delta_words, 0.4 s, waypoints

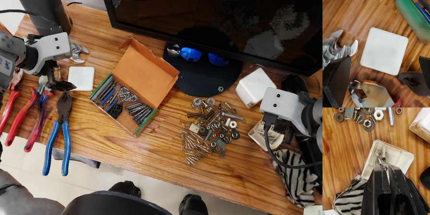R 241 578 128, -23 97 7, 41 3 91, 5. L -218 617 271, 49 86 12, 27 -2 -96, 78. Camera 669, 0 96 28, 100 0 0

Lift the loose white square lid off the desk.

R right 4 down 40 away 4 tipaway 1 cw 1 close 5 L left 3 down 32 near 2 ccw 1 tipleft 1 open 1
